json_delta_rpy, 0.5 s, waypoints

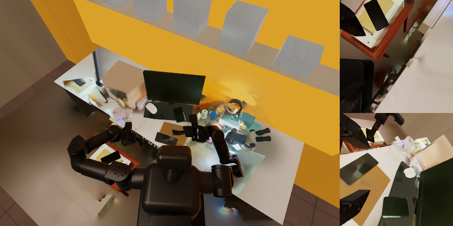R 418 -22 159, 42 64 -64, 52 -75 -41, 100. L 344 316 -3, 0 0 -100, 9 -100 0, 108. Camera -182 -6 1334, 53 3 -85, 4 -100 -1

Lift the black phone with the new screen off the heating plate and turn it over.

{"right": {"position": {"x": -22.1, "y": 80.1, "z": 13.6}, "rotation": {"roll": 21.0, "pitch": -2.4, "yaw": 10.8}}, "left": {"position": {"x": -26.9, "y": 130.3, "z": -72.6}, "rotation": {"roll": 0.0, "pitch": 0.2, "yaw": -32.5}}}
